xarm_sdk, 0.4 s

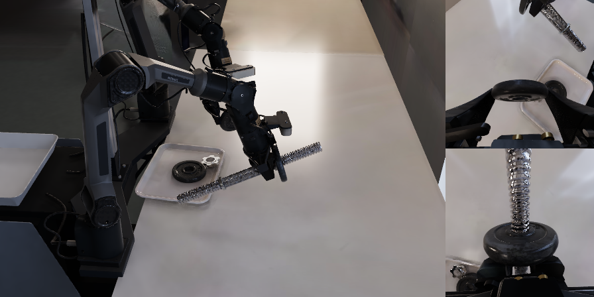R 345 -120 130, 36 5 -93, 16 -99 0, 22. L 251 108 148, 28 -44 -85, -83 -56 2, 94. Camera 327 -1155 841, -7 84 -53, 100 8 0
right.set_servo_cartesian([344.7, -119.6, 130.3, 179.9, -21.2, 9.0])
right.set_gripper_position(189)
left.set_servo_cartesian([250.7, 108.3, 148.2, 178.7, -31.5, -55.3])
left.set_gripper_position(800)

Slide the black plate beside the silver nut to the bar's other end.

right.set_servo_cartesian([353.5, -111.9, 166.1, 182.0, -29.8, 19.0])
right.set_gripper_position(0)
left.set_servo_cartesian([250.7, 108.4, 148.0, 178.7, -31.4, -55.3])
left.set_gripper_position(639)
